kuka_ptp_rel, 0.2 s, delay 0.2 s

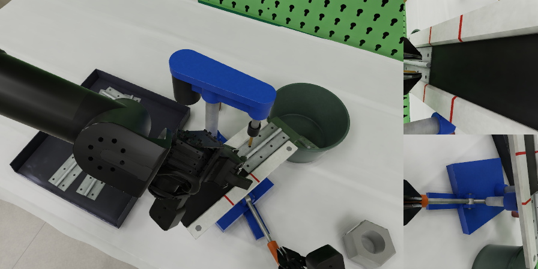R joints 13 -43 14 -115 -20 33 28, 405 -188 77, 50 59 -64, 77 -64 0, 0. L joints -88 27 -112 -104 -56 -5 -52, 507 -26 196, 61 -25 -75, 32 95 -5, 16. Camera 216 -96 772, 46 23 -86, 45 -89 0

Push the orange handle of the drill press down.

R: PTP_REL {A1 -0.47, A2 -0.73, A3 -1.70, A4 -3.52, A5 -1.78, A6 3.60, A7 -0.15}
L: PTP_REL {A1 1.76, A2 4.48, A3 0.78, A4 -6.65, A5 -0.63, A6 5.19, A7 -2.62}
L: GRIP(17.7)
